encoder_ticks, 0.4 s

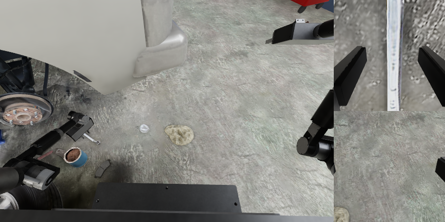R joints 146 -75 -84 -100 14 107 -4, 719 -420 666, 76 0 -65, 0 -100 1, 82. L joints -114 -81 110 -39 -4 56 -72, 632 559 27, 11 19 -97, 85 -52 -1, 42. Torso joints 68. Base. Camera 149 -2 1003, 58 1 -81, 2 -100 0
3708,1191,1093,912,2212,3268,2005,82,749,1126,3303,1610,2001,2684,1228,42,68,0,0,2048

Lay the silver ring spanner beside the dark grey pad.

3708,1191,1093,912,2212,3268,2005,82,731,1121,3302,1649,1990,2667,1239,43,68,0,0,2048
